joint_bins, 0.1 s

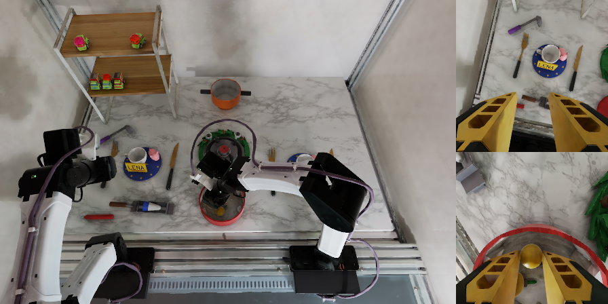R joints 59 105 63 -30 -7 -1, 189 31 37, 5 33 -94, 86 -49 -12, 29. L joints 11 50 52 -59 -1 0, 219 343 198, 53 10 -84, 18 -98 0, 41. Camera -109 -6 850, 50 -1 -86, -1 -100 1

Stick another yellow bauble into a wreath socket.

128 125 133 119 127 128 63 128 128 128 128 128 128 115
